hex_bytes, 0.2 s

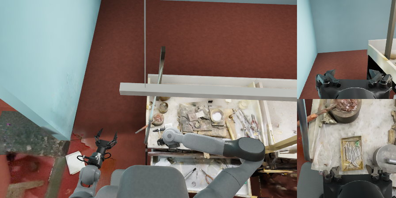R 125 1265 343, -3 99 16, 98 0 19, 70. L -221 1152 384, 20 28 94, 98 1 -21, 89. Camera 1294, 1 89 46, 100 -1 0

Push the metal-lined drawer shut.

66F7966E6803880829336800800800800800800000
